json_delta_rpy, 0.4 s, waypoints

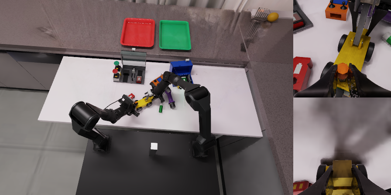R 309 2 32, -24 41 -88, -86 -51 0, 22. L 243 110 77, 66 -50 -56, -60 -80 0, 14. Camera -179 37 995, 46 0 -89, 5 -100 2

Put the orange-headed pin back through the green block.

{"right": {"position": {"x": 0.0, "y": 0.1, "z": 0.0}, "grip": 0.00}, "left": {"position": {"x": 0.1, "y": -0.2, "z": -14.8}, "rotation": {"roll": 0.1, "pitch": 0.2, "yaw": 0.4}, "grip": 0.00}}
